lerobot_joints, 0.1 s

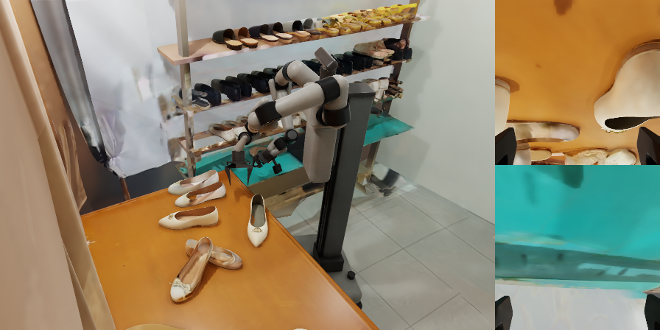R joints -36 59 -115 -114 -91 66 -68, 214 -262 102, 40 -46 -79, 75 66 0, 79. L joints -79 5 -104 -98 5 88 -64, 346 91 243, 3 57 -82, -100 6 0, 71. Camera 427 1343 1191, -8 -82 -56, -100 9 0
{"right_j1.pos": -36.4, "right_j2.pos": 59.5, "right_j3.pos": -114.9, "right_j4.pos": -114.2, "right_j5.pos": -90.9, "right_j6.pos": 65.8, "right_j7.pos": -67.8, "right_grip.pos": 87, "left_j1.pos": -79.1, "left_j2.pos": 5.4, "left_j3.pos": -104.2, "left_j4.pos": -97.6, "left_j5.pos": 5.2, "left_j6.pos": 88.0, "left_j7.pos": -64.0, "left_grip.pos": 79}

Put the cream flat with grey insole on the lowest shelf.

{"right_j1.pos": -36.4, "right_j2.pos": 59.5, "right_j3.pos": -114.9, "right_j4.pos": -114.2, "right_j5.pos": -90.9, "right_j6.pos": 65.7, "right_j7.pos": -67.8, "right_grip.pos": 88, "left_j1.pos": -79.7, "left_j2.pos": 9.4, "left_j3.pos": -104.6, "left_j4.pos": -104.6, "left_j5.pos": 14.6, "left_j6.pos": 89.5, "left_j7.pos": -51.8, "left_grip.pos": 78}
